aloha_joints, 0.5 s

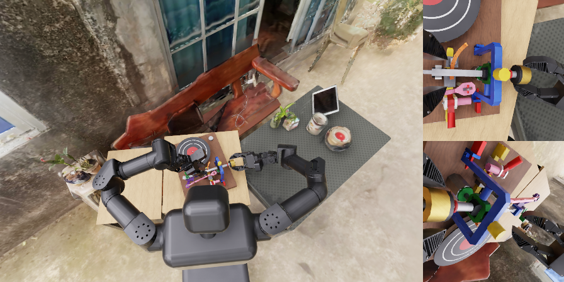R joints -90 -65 126 -84 -19 -55 16, 397 -161 130, 9 92 -39, 74 20 64, 53. L joints -84 46 -71 -126 99 72 11, 352 10 180, 13 -50 -85, -97 -25 -1, 36. Camera -93 -20 1300, 49 -3 -87, -9 -100 -2
[-1.467, 0.800, -1.247, -2.201, 1.727, 1.265, 0.185, 0.38, -1.571, -1.130, 2.199, -1.473, -0.325, -0.954, 0.287, 0.57]

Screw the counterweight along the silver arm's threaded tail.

[-1.467, 0.800, -1.247, -2.201, 1.727, 1.265, 0.185, 0.38, -1.445, -1.168, 2.035, -1.480, 0.214, -0.942, -0.265, 0.57]
